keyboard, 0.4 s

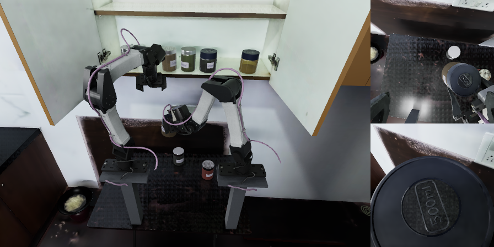R -76 683 948, -46 49 74, 86 6 50, 86. L -163 473 954, -5 86 51, 99 0 10, 89. Camera 1141, 0 58 81, 100 0 0

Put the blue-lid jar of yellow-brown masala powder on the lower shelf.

R> d48 r106 s1 e5 x41 L> d12 f104 s2 k5 q9 l6
